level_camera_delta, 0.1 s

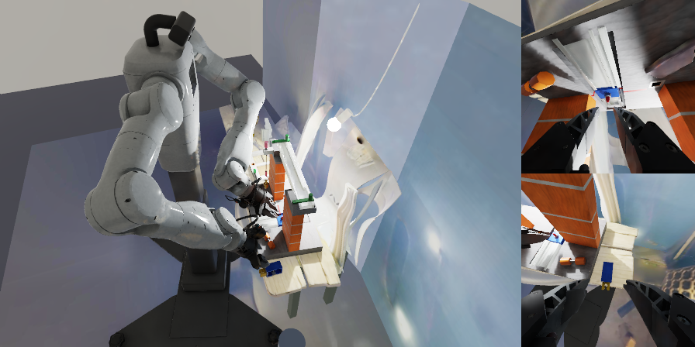R 1 927 589, 51 84 21, 38 -1 -92, 60. L 61 978 816, 69 72 -6, 8 1 100, 22. Camera 1058, 0 69 73, 100 0 0

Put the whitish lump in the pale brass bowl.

R500500500500500500501 L500500501500499500505
